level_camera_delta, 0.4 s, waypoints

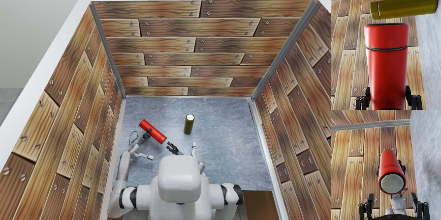R 1 1160 467, -77 -7 64, -8 100 1, 70. L -131 1152 576, 65 -15 74, 5 99 16, 66. Camera 1302, -2 83 56, 100 2 0

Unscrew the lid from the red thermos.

R499502508501501500500 L500497501501500500477
